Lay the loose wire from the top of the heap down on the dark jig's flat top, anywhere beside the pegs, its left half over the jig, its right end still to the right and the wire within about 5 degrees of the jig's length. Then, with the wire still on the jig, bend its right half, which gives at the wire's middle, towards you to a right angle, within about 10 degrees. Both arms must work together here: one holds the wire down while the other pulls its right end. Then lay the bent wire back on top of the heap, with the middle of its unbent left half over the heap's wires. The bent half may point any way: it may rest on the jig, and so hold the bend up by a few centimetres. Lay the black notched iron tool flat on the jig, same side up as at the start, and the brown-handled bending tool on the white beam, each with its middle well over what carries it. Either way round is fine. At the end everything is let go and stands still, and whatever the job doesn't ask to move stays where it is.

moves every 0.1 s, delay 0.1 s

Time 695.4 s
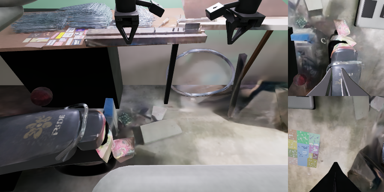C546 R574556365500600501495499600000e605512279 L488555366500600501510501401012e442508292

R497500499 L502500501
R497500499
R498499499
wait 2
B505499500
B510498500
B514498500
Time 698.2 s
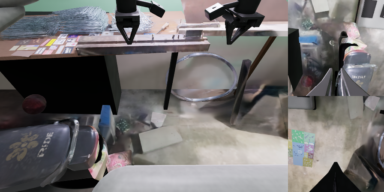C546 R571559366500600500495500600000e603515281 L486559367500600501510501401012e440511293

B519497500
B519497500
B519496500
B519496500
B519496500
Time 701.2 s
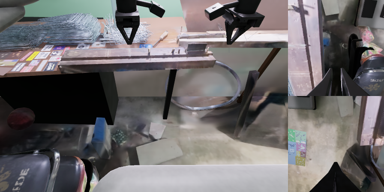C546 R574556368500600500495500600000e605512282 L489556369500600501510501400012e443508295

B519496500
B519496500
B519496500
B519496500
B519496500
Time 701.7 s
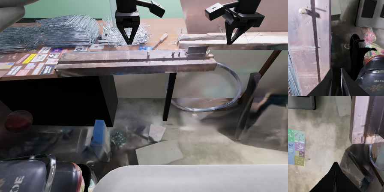C545 R571558370500600500493500600000e604514285 L486558369500600501512501401012e442510294

B519496500
B519496500
B519497500
B519497500
B519497500
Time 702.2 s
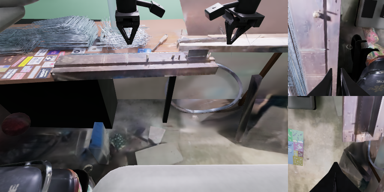C546 R573559367500600500494500600000e605514282 L488558368500600501511501401012e443510294

B519496500
B519496500
B519496500
B519496500
B519496500
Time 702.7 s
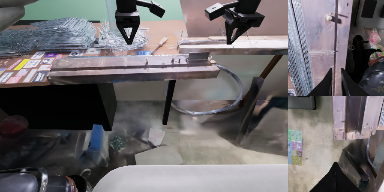C546 R570558364500600500495500600000e602513279 L485557365500600501510501401012e439510291

B519496500
B519497500
B519497500
B519497500
B519496500
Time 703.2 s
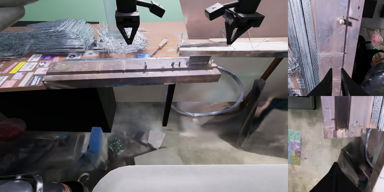C545 R573555368500600500495500600000e605511283 L488555369500600501510501401012e443507295

B519496500
B519496500
B519496500
B519496500
B519496500
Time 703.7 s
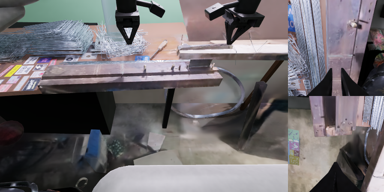C546 R575557369500600500494500600000e607512283 L490556370500600501510501401012e444508295

B514497500
B509498500
B505499500
hold
hold
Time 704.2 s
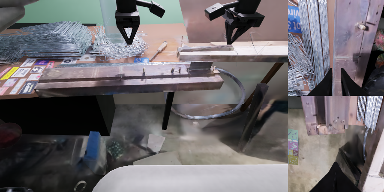C546 R573557363500600500495500600000e605513278 L488556364500600501510501401012e443509291

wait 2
L500506505
L500513511
L500524521500499499500
L499533527e517511515
L500537526499498500500e519510515
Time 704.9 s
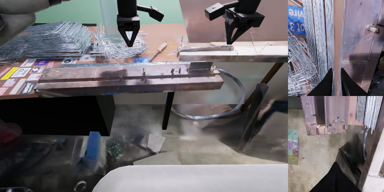C546 R573557363500600500495500600000e605513278 L488565372501600501511501401012e445513294

L502534521
L505529517
L502530513
L500529508
L500523507e508505505
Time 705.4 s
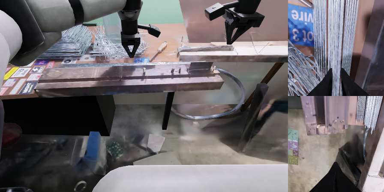C546 R573557363500600500495500600000e605513278 L488581379499600500512500401012e451519299

L501511504e506499502
hold
L502496501
L501496501
L501497501
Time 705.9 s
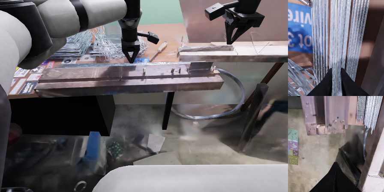C546 R573557363500600500495500600000e605513278 L487585380500600499513500401012e453521300

L501497501
L501498501
hold
hold
hold
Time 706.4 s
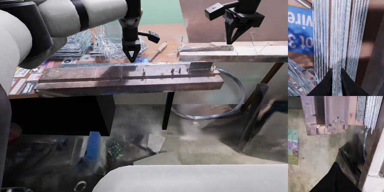C546 R573557363500600500495500600000e605513278 L488584380500600500512500401012e453521300

hold
L499502500
L499505500
L499505500
L499507500
L499509500
L499509499
L499508499e503497500
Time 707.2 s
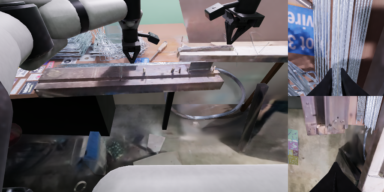C546 R573557363500600500495500600000e605513278 L488586380500600500512500401012e453521300

L499508500e503497500
L499507499499500499500
L500504500
L499504500
L499505500
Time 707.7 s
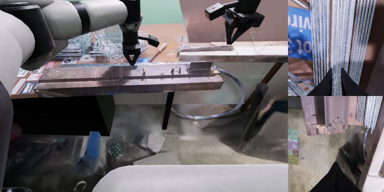C546 R573557363500600500495500600000e605513278 L488588380500600501512501401012e453521300

L499506499
L498506499
L498506500
L499506499e503497500
L499505499e503497500
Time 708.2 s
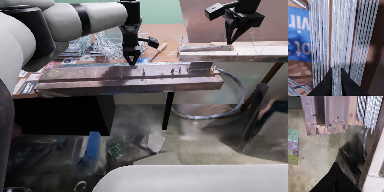C546 R573557363500600500495500600000e605513278 L488591381501600501512500401012e453522301

L498505499
L499504500
L499504500
L499504499
L500500500
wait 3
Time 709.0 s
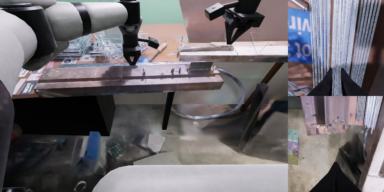C546 R573557363500600500495500600000e605513278 L488590381501600501512501401012e454521301

hold
hold
L499500499
L499500499500500500488
L499500499500500500488
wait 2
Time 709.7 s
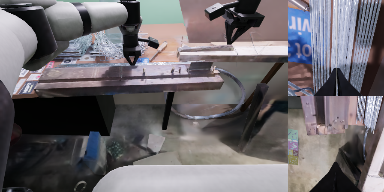C546 R573557363500600500495500600000e605513278 L488591381501600501512501401002e454521300

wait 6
L500490499
L500481499
L500463500
L500448502
L501441497
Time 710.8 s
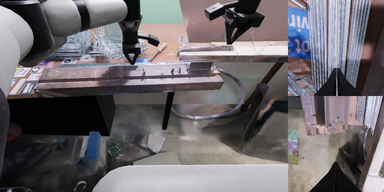C546 R573557363500600500495500600000e605513278 L488583379500600499512499401002e453517298

L503442490
L505459472501503500498
L508474459501505500498
L508488452501505501498
L505492454502504501498
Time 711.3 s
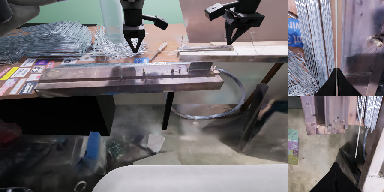C546 R573557363500600500495500600000e605513278 L493568364501600499504499400002e448506291

L504496459501504501498
L505496465502503500498
L502505482
L499512494
L498506503
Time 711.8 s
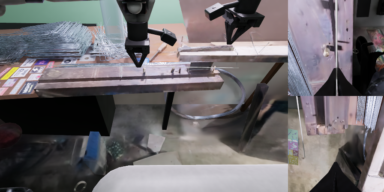C546 R573557363500600500495500600000e605513278 L496570349500600501499501400002e441503284

L498501501
L500495502
L500494502
L500494503
L500494503
L499496502
L499496502
L500497501
L500497501
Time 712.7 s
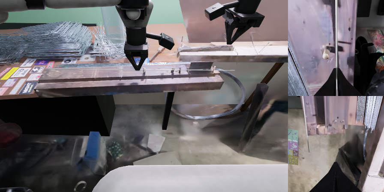C546 R573557363500600500495500600000e605512278 L495573349500600500500500400002e441505285

L500498501
L500498501
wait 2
L500505500
L499510500
L498514501
Re494486496 L499515501
Re493483495 L500513502
R500495502 L499513502
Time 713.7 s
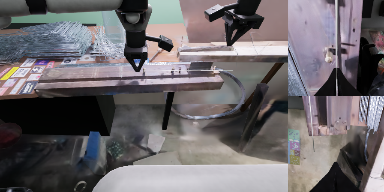C546 R574558362500600498495502600000e604510277 L495576350501600501500501400002e440506286

R498494502 L499511501
R500501500 L499511501
R502509497498500500500e493488497 L500507501
R504517495496499500500e492489498 L500504501
R505521493494500500500 L500502501500500501514
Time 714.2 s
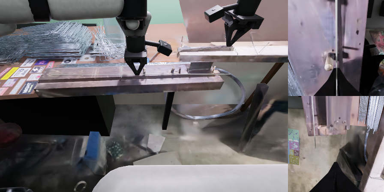C546 R574561362500600496494504600000e603508277 L495579350501600501500501400002e440508287

R506525493494500500500 L499502501500500501511
R507531490492500500500 L499501500500500501509
R508536489491501499500 L499499500
R508529491492501499500e495501504 L499498500
R506522493494500500500e494497503 L500497500
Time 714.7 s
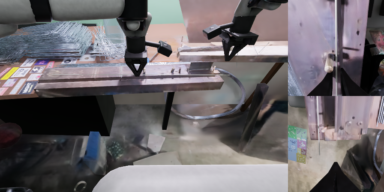C546 R577574358501599485494516599000e602510278 L495579350500600500500500400011e440508287

R503509497 L500497500
L499497500
R500497501 L500498500
hold
hold
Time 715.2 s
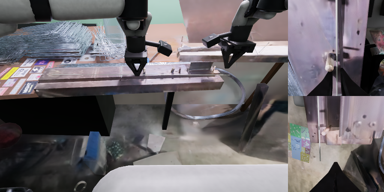C546 R577577357501598483494517598000e601510279 L495579350500600501500501400011e441508287

R502499500
hold
hold
hold
hold
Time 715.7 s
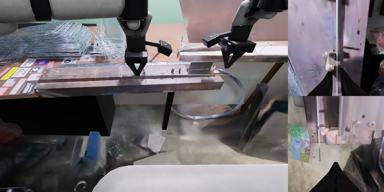C546 R577577357501598483494517598000e601510279 L495579350500600501500501400011e441508287

L499501500499499500500
L499502500
R501508495500501500500 L499504499499499499495
R501516490 L500504499499500499495
R500517478498500501500e504493488 L500503499500500500491
R501513471e506490482
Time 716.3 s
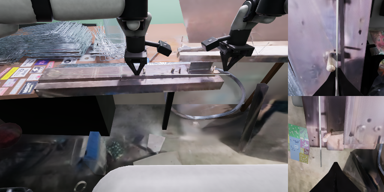C546 R577582353500598482493518598000e602509276 L494579351500600500501500400002e441508287

R500503467498499502500
R497495468499497504500
R493498462498497504500
R489502456497498505500
R479502452497497507500
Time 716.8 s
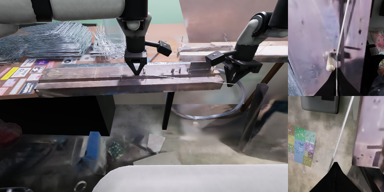C546 R573585334495597477487522597000e606505265 L494579351500600500501500400002e441508287

R476501453498497508500
R470502454499497508500
R467502456499497508500
R462502459501496509500
R460503462502496509500
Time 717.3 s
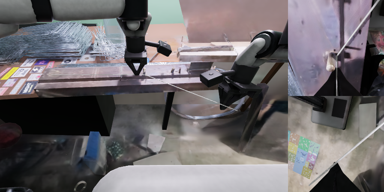C546 R557586312482595475477521595000e609503254 L494579351500600500501500400002e441508287

R456503465504497509500
R454502468506497508500
R453500470507496506500
R452499471508496505500
R449499475509496505500
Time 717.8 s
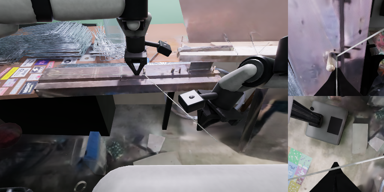C546 R534588297471594484471507595000e608503253 L494579351500600500501500400002e441508287

R446499475509495505500
R446499480509495503500
R446498483509494501500
R456498489508494500500
R466498491505495501500
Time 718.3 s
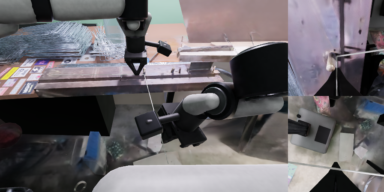C546 R509588289466594497465490593000e600501267 L494579351500600500501500400002e441508287

R483499494502497501500e483492513
R494499497e490490501
R501498502
R500498502
hold
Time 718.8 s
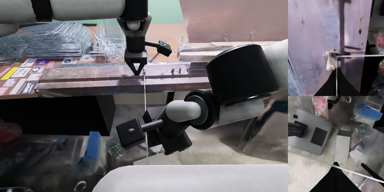C546 R505588287466594498463488592000e595499271 L494579351500600501501501400002e441508287

hold
R509493502
R518487503
R533479507
R542474509e521485421
R547471521 L500491500
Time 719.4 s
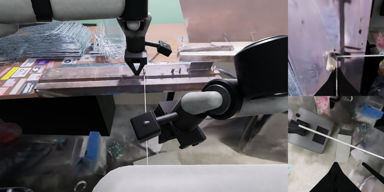C546 R516582289465594496462490592000e601496257 L494579351500600501501501400002e441507287

R546472529502502499500 L500481500
R544478535 L502469502
R540482538 L503461505
R538483542 L509468521501499498498
R537485541 L515480533500499497498
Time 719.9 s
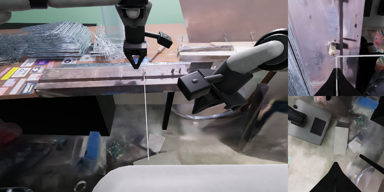C546 R536571307466594498463488592000e606497239 L494569354500600501503501400002e444505287

R536486540 L521493539500499496498
R536486540 L523500537499499496498
R536488540 L524503537499498494498
R535490540 L524503538499497493498
R535493539499502497514 L522507534499497492498
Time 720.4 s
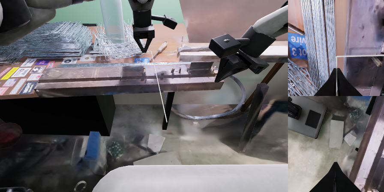C546 R555564328465594500465487593000e606497246 L503568375508600503509502400002e455510297

R534495538498504495508 L521510530499497492498
R531497536498508491516 L515514516499499495498
R530498536498511488509 L508517505
R530499536497512487518e496505530 L504509501
R530499538497512487513e495507532 L503501501
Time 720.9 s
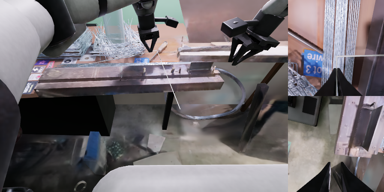C546 R573561347481598502479493597020e604498258 L508576382515599501513500401002e463517302

R530505535497512488519 L503496501e506493499
R530507532496512488513 L502496500e506492498
R521502527497509491513 L502493501
R513499522498507493507 L502492502
R505500511499503496505 L502495500
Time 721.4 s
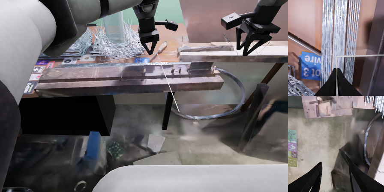C546 R587563363499600501497499600042e600501271 L508576383515599502512500401002e463516302

R500501503 L500497500
hold
hold
hold
hold
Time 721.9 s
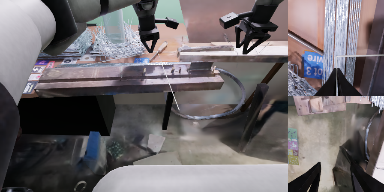C546 R587563364500600501498499600043e599501273 L508575383515599502512501401002e464516302

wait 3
L501504500
L501508500499500501498
L501511499
L500513499
L500509500
L500504500
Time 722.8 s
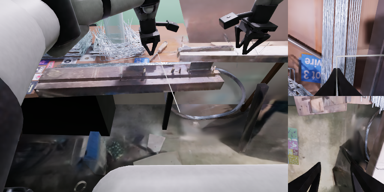C546 R587563363500600500498500600043e599501273 L508579382514599501512499401002e465517302

L501500500501500500518
L500500500501500501518
L500500500501500501515
hold
hold
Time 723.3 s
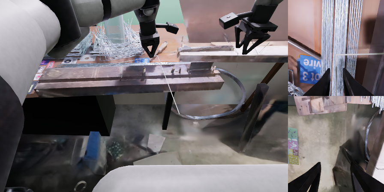C546 R587563363500600500498500600043e599501273 L509579382514599501511500401018e464517303

hold
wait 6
L500488498
L500477496
L496460490
L492449486
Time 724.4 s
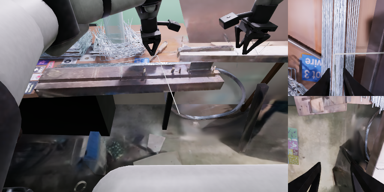C546 R587563363500600500498500600043e599501273 L509573381514599502511501401018e462514300

L475457478
L460471472499500501500
L447486469499499502500
L442494470499498502500
L445495469499499502500
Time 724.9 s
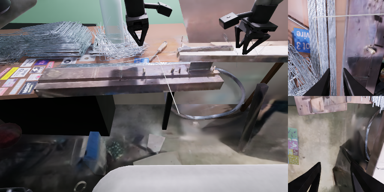C546 R587563363500600500498500600043e599501273 L492561367511599500510499401018e448503288

L446493471500500502500
L448492471
L447494470501500502500
L447494470
L448493469500500502500
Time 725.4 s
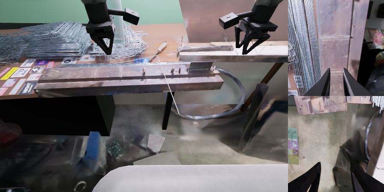C546 R587563363500600500498500600043e599501273 L467560352507600500509500400018e432499269

L448493469
L448494468500500502500
L447494467
L448494467500500502500
L448494467
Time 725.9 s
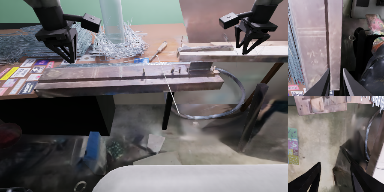C546 R587563364500600500498500600043e599501273 L442558337504600502508501400018e424498248

L449495466499500502500
L449495467
L450495467499500502500
L456495472
L462496476
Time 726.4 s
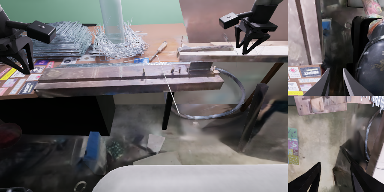C546 R587563364500600500498500600043e599501273 L420557323501600502506502400018e422499232

L479497486
L491498493
L497498497
L498498498
L498498498
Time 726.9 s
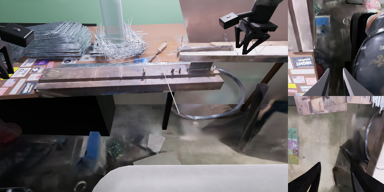C546 R587563364500600500498500600043e599501273 L415557319501600502507501400018e422500227

L498498499
L498499499
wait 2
B505501500
B510503500
B514504500
B517506500
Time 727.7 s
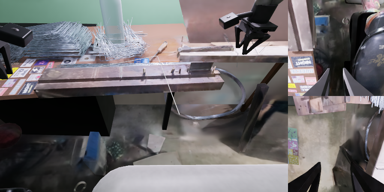C546 R587563364500600500498500600043e599501274 L414556320501600501507501400018e421500228

B518506500
B518507500
B518507500
B518507500
B518507500
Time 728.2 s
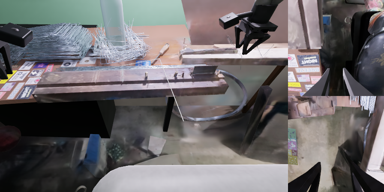C545 R583560369500600500497500600043e595498279 L410553323501600501507501400018e418497231

B518507500
B518507500
B518507500
B518507500
B518507500
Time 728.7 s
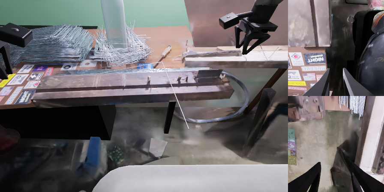C547 R586564371500600500497500600043e599503280 L414558325501600501508501400018e422501233

B518507500
B518507500
B518507500
B518507500
B518506500
